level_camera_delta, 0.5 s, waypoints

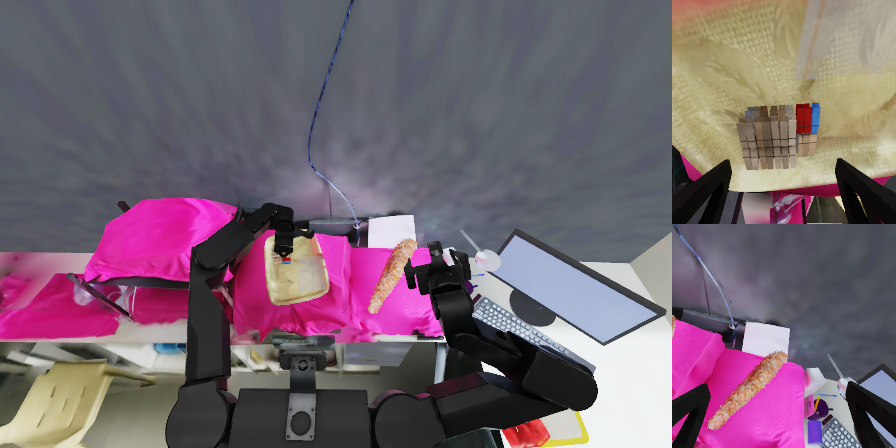R 242 638 413, 2 37 93, 96 -28 9, 99. L -192 943 658, -14 99 1, 5 2 -100, 78. Camera 1305, 0 77 63, 100 -1 0

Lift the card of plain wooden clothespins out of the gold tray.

L500495504502499500501
